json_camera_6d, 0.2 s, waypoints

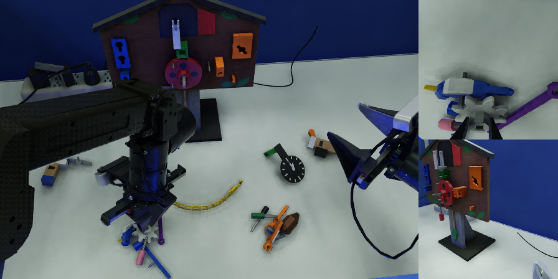R 226 -26 609, -69 -58 42, 72 -51 48, 89. L -109 149 660, -13 80 59, 65 -38 66, 15. Camera 618, 0 -68 -73
{"right": {"position": [0.226, -0.026, 0.609], "rotation": [0.061, -0.635, -0.770, 0.717, -0.508, 0.476], "gripper": 0.089}, "left": {"position": [-0.109, 0.149, 0.660], "rotation": [-0.747, -0.465, 0.476, 0.653, -0.377, 0.657], "gripper": 0.015}}

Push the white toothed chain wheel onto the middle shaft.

{"right": {"position": [0.226, -0.026, 0.609], "rotation": [0.060, -0.635, -0.770, 0.717, -0.509, 0.476], "gripper": 0.089}, "left": {"position": [-0.108, 0.145, 0.660], "rotation": [-0.746, -0.467, 0.475, 0.654, -0.376, 0.656], "gripper": 0.000}}
